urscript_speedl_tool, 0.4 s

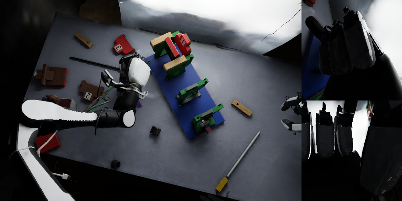R 458 843 163, -77 63 9, 2 16 -99, 26, tips 44 100 71, 47 47 76, 26 78 11, 41 75 -2, 54 74 -18. L -95 910 353, -9 94 32, 52 -23 82, 26, tips 39 -97 75, 40 -44 78, 23 -72 15, 36 -75 1, 52 -72 -12. Camera 985, 0 97 24, 100 0 0

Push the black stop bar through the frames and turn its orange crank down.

speedl(in_tool([0.000, 0.000, 0.000, 0.00, 0.00, 0.00]), a=5) # right
rq_move(170) # right
set_thumb([0.000, 0.000, 0.000]) # right
set_index([0.000, 0.000, 0.000]) # right
set_middle([0.000, 0.000, 0.000]) # right
set_ring([0.000, 0.000, 0.000]) # right
set_little([0.000, 0.000, 0.000]) # right
speedl(in_tool([0.080, -0.010, 0.034, 0.23, -0.22, -0.34]), a=5) # left
rq_move(165) # left
set_thumb([0.000, -0.002, 0.001]) # left
set_index([0.000, 0.002, 0.001]) # left
set_middle([0.000, 0.000, 0.000]) # left
set_ring([0.000, 0.000, 0.000]) # left
set_little([0.000, 0.000, 0.000]) # left
